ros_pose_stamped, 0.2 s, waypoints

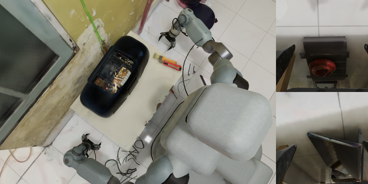R 403 -466 117, 15 46 -88, -98 21 -5, 101. L 390 387 108, 2 -36 -93, 100 2 1, 101. Camera 196 141 1442, 11 -15 -98, -80 -59 0
right_pose: {position: {x: 0.4032, y: -0.4665, z: 0.1166}, orientation: {x: -0.613, y: 0.750, z: 0.134, w: 0.209}}
right_gripper: {position: 0.1010}
left_pose: {position: {x: 0.3903, y: 0.3875, z: 0.1080}, orientation: {x: 0.690, y: 0.700, z: -0.122, w: 0.134}}
left_gripper: {position: 0.1009}

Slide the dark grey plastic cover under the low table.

finished: true
